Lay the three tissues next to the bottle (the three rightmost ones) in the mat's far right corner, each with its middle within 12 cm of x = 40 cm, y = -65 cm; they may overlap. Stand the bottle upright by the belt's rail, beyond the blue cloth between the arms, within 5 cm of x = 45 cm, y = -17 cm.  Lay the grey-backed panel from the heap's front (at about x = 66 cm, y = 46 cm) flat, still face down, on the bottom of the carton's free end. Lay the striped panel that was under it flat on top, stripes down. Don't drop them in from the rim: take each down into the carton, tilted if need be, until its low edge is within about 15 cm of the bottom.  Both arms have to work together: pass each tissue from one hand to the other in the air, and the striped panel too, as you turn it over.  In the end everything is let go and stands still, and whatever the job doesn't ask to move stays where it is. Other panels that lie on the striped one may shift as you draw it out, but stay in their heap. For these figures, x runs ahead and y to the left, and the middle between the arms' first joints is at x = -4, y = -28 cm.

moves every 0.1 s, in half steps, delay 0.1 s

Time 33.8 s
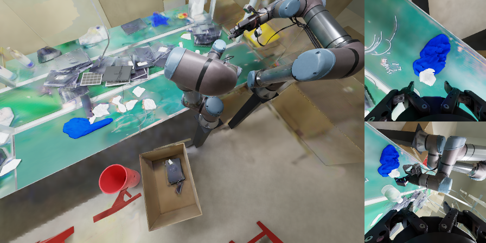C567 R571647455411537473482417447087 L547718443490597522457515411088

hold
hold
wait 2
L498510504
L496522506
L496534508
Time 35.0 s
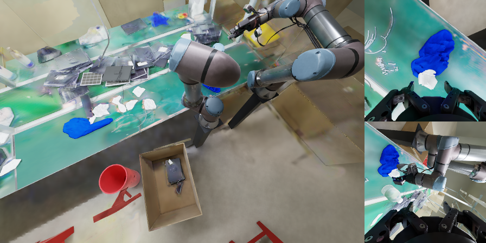C567 R571647455411537473482417447087 L546724444489597522458515411088

L496536506
L496536506
L494538508
L496536508
L496526506500500500492
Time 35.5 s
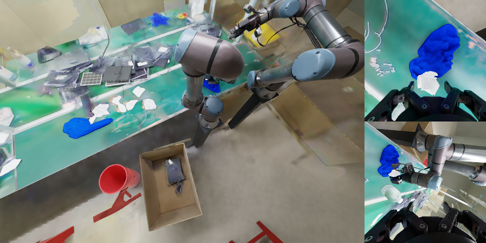C567 R571647455411537473482417447087 L545731446489597522458515411088

L498516504500500500492
L498506500500500500479
L498500500500500500479
L498496500500500500471
L500494500500500500473
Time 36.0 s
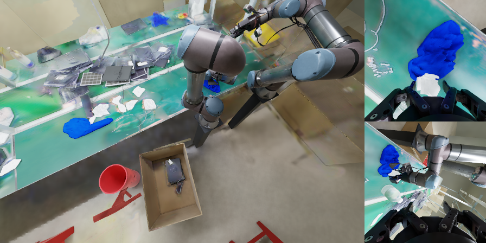C567 R571647455411537473482417447087 L545733446489597522458515411071

L500492500500500500464
L500490500500500500469
L500492500500500500460
L500492500498500500465
L500494500498500500460
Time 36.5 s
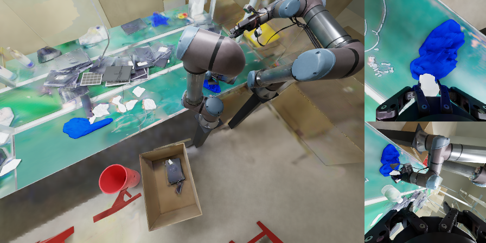C567 R571647455411537473482417447087 L545732446489597522458515411041

L500492502500500500460
L500492502500500500460
L500492500500500500460
L500492500
L500490500
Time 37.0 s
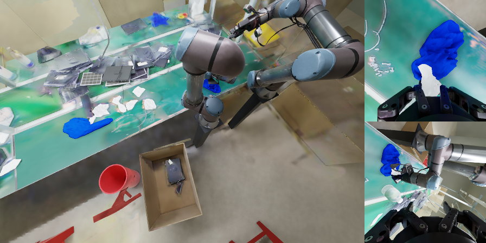C567 R571647455411537473482417447087 L545731446488597521458515411041

L500488502
L500484502
L502476502
L500466502
L500458502
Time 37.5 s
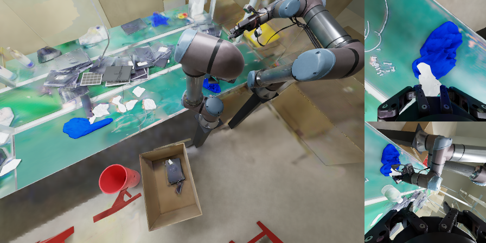C567 R571647455411537473482417447087 L545729446488597521458514411041

L500454502
L500450500
L500450500
L500448500
L500454500
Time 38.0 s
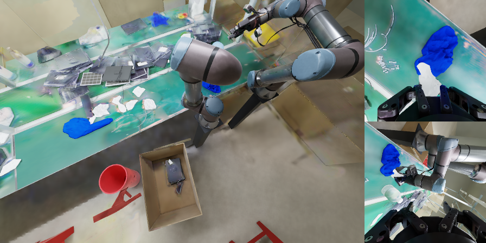C567 R571647455411537473482417447087 L545722446488597521458515411041

L500466500
L500478502
L500488502
L500492502
L500496502
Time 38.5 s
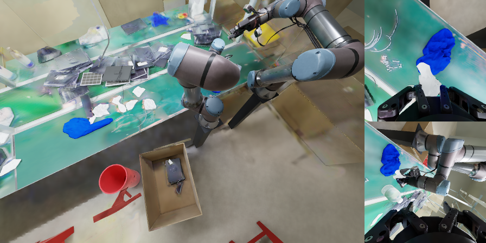C567 R571647455411537473482417447087 L545718446488597521458515411041

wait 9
L502498500500502498490
L504494500500506494490
L506486504502510488490
L510474508503518482490
L513460514505526474490
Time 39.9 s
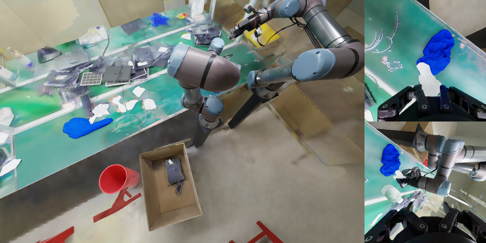C567 R571647455411537473482417447087 L545717446491597521456516412041

L515444519509534470490
L517426525517542465490
L515408529525548463490
L511390534533554463490
L505374536543558464490
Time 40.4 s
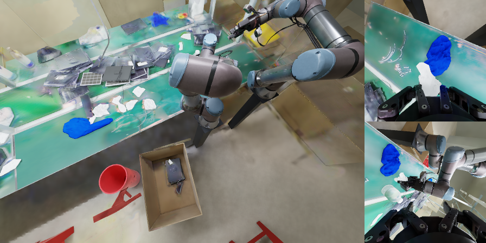C567 R571647455411537473482417447087 L547708449511596527444528422041

L499358536551560468490
L493346534559560472490
L485340529565558477490
L481338523567554483490
L477342515568550489490
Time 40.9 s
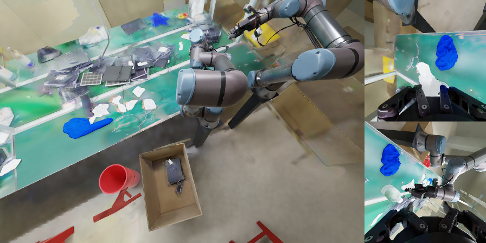C567 R571647455411537473482417447087 L547688454537582542432555453041

L474352509566544495490
L476368503558536500490
L478390499550528502490
L484420497536520503490
L490448498524512501490
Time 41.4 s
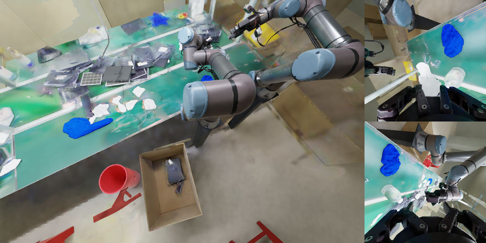C567 R571647455411537473482417447087 L544667456551565556427567488041

L494470498514508501490
L496484500508504500490
L498492500
L500496500
hold
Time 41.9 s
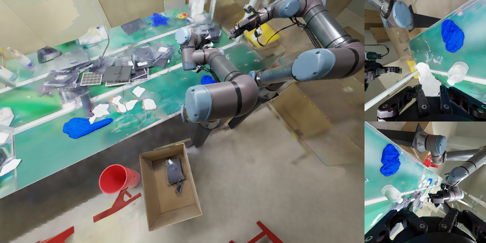C567 R571647455411537473482417447087 L543662455553560559426568497041

hold
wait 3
R492506494 L508498502
R484512489 L514494503
R475520483 L522492507
R471524479 L526488509
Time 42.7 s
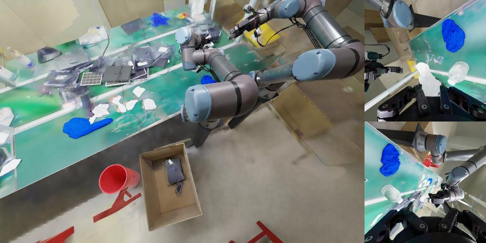C567 R570648454411537473482417447087 L544661456553560559426568497041

R469526477 L528486509
R469526477 L530486509
R469526477 L528486509
R473520481 L524488509
R473518483500500500478 L522488507
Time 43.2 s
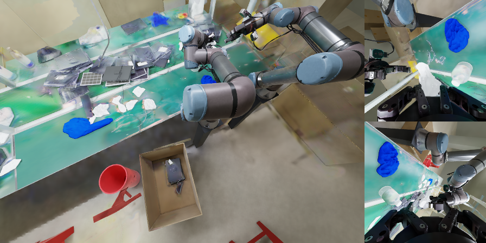C567 R566651452411537473482417447087 L548660457553560559426568497041

R475514485500500500478 L520488507
R475514487500500500478 L520488507
R476512489 L518488507
R478512491500500500486 L518490507
R478510493 L516490505
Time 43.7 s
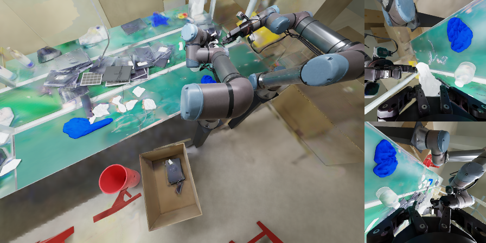C567 R562653450411537473482417447065 L551659458553560559426568497041

R480510493 L514490505
R482508495 L512492504
R484508495 L512492504
R486508495 L510492504
R488506494 L510492504
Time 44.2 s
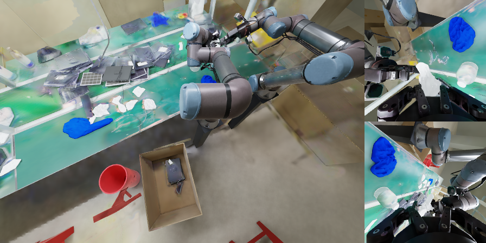C567 R559655449411537473482417447065 L553658459553560559426568497041

R488506494 L508492504
R490506496 L508494504
R490506496 L508494504
R490504496 L506494504
R492504496 L506494502
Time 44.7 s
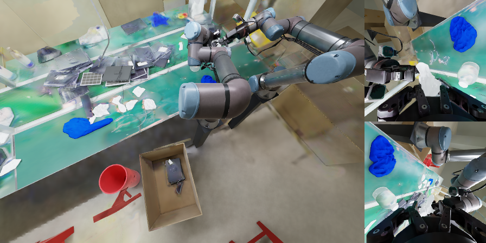C567 R557655448411537473482417447065 L555657459553560559426568497041

R492504496 L506494502
R492504496 L506494502
R492504496 L506494502
R492504496 L506494502
R492504496 L506496504
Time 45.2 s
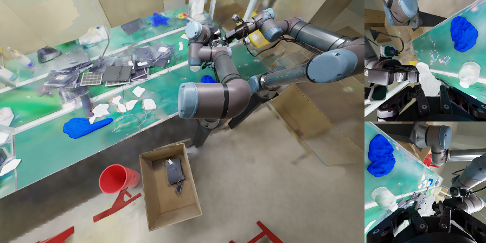C567 R556656448411537473482417447065 L556657459553560559426568497041

R492506496 L506496504
R494504498 L504496504
R496504498500500500460 L502496502
R498502498500500500460 L502496502
R498502498500500500460
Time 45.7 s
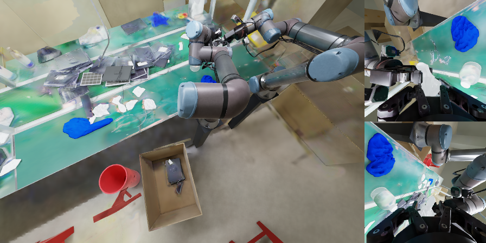C567 R555656448411537473482417447065 L556656459553560559426568497041

hold
R500502500500500500467
R500502500500500500482
R500500500500500500489
R500500500500500500489
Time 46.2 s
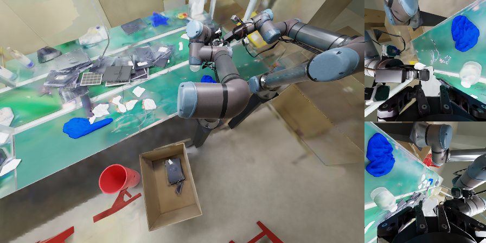C567 R555656447411537473482417447036 L556656460553560559426568497041

R500500500500500500489
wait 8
L500500500500500500540
L500500500500500500540
L500500500500500500540
L500500500500500500540
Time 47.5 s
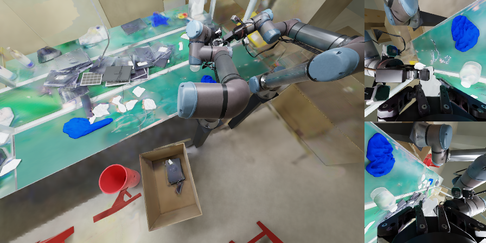C567 R555656447411537473482417447036 L556656460553560559426568497042

R506492504 L494494492500500500540
R512484508 L487486484500500500528
R518476511 L481478479500500500513
R525472513 L477472475500500500508
R527470513 L475470473500500500506
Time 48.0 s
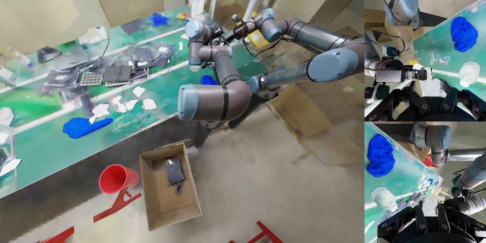C567 R557655448411537473482417447035 L555654458553560559426568497086

R527468513 L475468471
R525470513 L477470473
R518478511 L483478481
R512486508 L489484486
R508492504 L494490492
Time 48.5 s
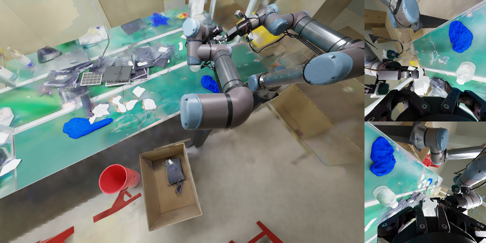C567 R560651450411537473482417447035 L552651454553561559426568497088

R504496502 L496494496
R502498502 L498496498
hold
hold
hold
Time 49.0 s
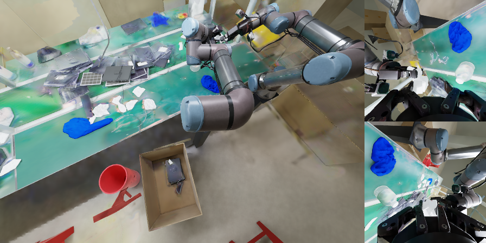C567 R561651450411537473482417447035 L551650454553560559426568497088

hold
hold
hold
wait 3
R502506506500500498490
R511526524502502492490
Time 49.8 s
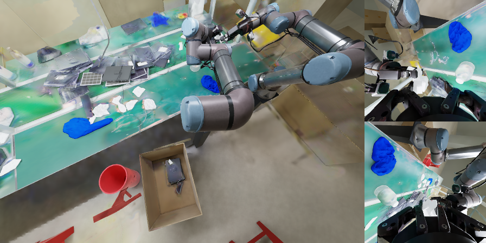C567 R561650450411537473482417447035 L551650454553560559426568497088

R522554551505504482490
R541590586511506470490
R565628622514508455490
R592660655516510443490
R623688681517514431490
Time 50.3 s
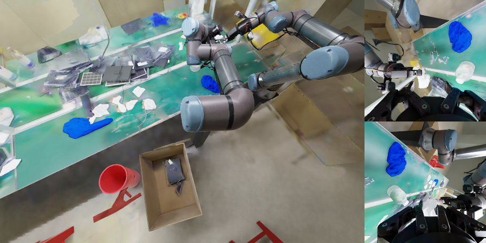C567 R565660459415548477471422444035 L551650454553560559426568497088

R606650646514510445490
R632662659514512439490
R661672668513514433490
R635638635510512446490
R668652648512516438490
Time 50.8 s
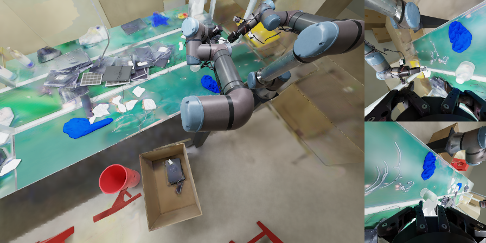C567 R583685484434574486445440441035 L551650454553560559426568497088

R696658653511518432490
R663626622508514446490
R691632627508516440490
R709630622506518436490
R668600594504514450490
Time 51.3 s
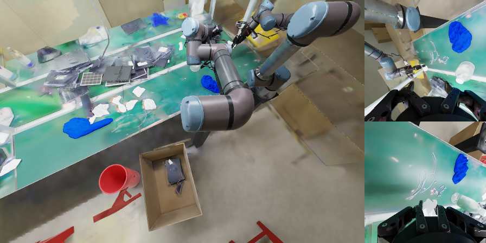C567 R611708506463593496424467444035 L551650454553560559426568497088

R684600591504516446490
R685592581502516448490
R685586575502516448490
R668574562502516454490
R632556545501512464490
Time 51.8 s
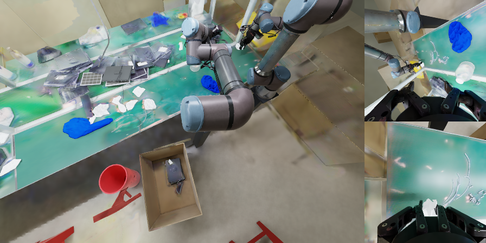C567 R639723520490599500413491451035 L551650454553560559426568497088

R587536529501508476490
R551522516499504486490
R526512507500502492490
R514506503
R506504502
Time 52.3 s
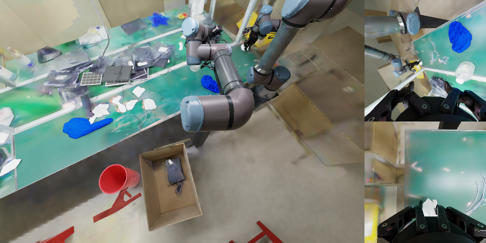C567 R650727523500600500411500454035 L551650454553560559426568497088

R504502500
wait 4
L488506504500498504500
L455526516496494510500
L399556528493486522500
L331592535487478535500
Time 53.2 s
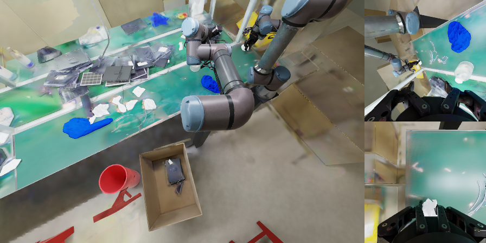C567 R650727523500600500411500454035 L548652455551562560425566495088

L263630527482472547500
L297612518483476539500
L250638494476474545500
L311604487479482533500
L260634455469480539500
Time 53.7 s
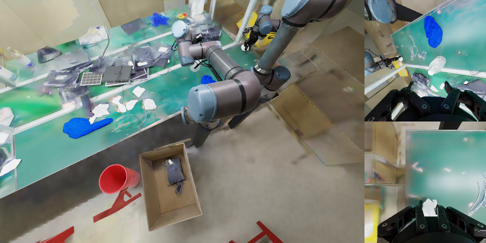C567 R650728523500600500411500454035 L520667458531575559415549481088

L316604457475484529500
L263638415463482535500
L317606427471488525500
L271640377459486530500
L326608399467490521500
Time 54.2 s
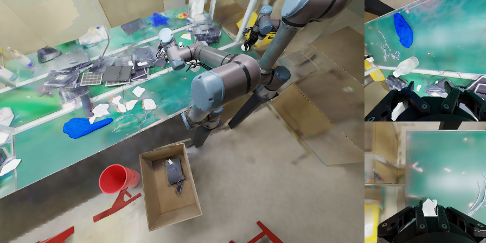C567 R650727523500600500411500454035 L488686450512587549410530467088

L292636344457490522500
L345604374467494515500
L321628321456494514500
L368598359466496509500
L355618313456498508500
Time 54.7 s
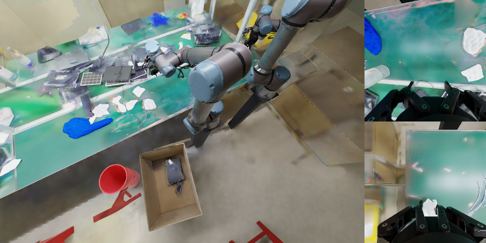C567 R650727523500600500411500454035 L461704430500595531410513459088

L359626281452500504500
L391602318462500501500
L403600308462500497500
L425588325468502495500
L444570354474502495500
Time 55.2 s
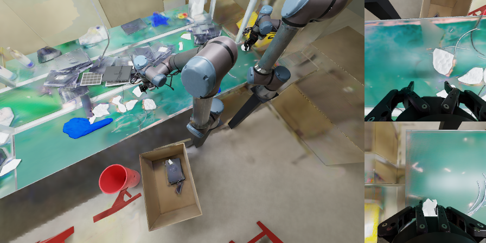C567 R650727523500600500411500454035 L442721402498599510410502457088

L462548395482502497500
L477530435488500496500
L489516466494500498500
L493508484
L496502492
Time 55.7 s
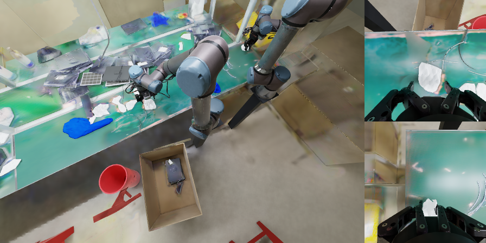C567 R650727523500600500411500454035 L436728387500600500410500457088

L498500496
hold
hold
hold
hold
R500500500500500500526 L500512502
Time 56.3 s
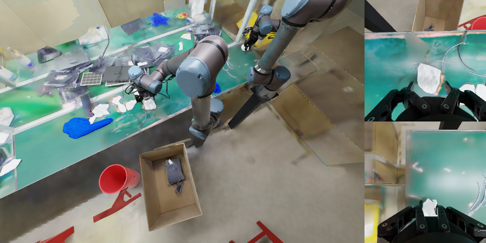C567 R650727523500600500411500454035 L436728386500600500410500457088

R500500500500500500526 L500524502
R500500500500500500526 L500536504
R500500500500500500526 L500544502
R500500500500500500523 L500548502
R500500500500500500507 L500550504
